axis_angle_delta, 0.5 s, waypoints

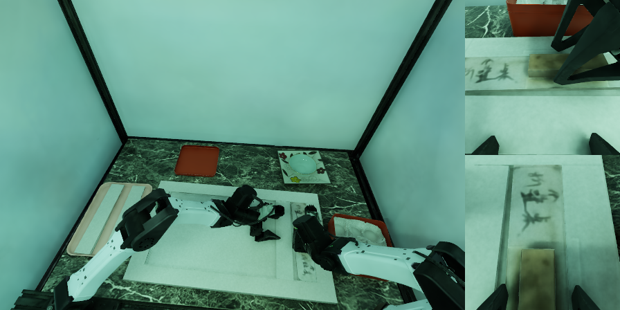R 279 -260 36, 64 -2 -77, -3 -100 0, 56. L 306 -165 28, -2 -89 -46, -100 3 0, 79. Camera -111 -31 817, 69 5 -72, 8 -100 1

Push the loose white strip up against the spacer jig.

right position: 0.0 0.0 -0.1; rotation: 0.60 -0.24 -0.76 0.4
left position: -0.3 -0.3 -0.8; rotation: 0.74 -0.37 0.57 1.1; gripper: 8.0
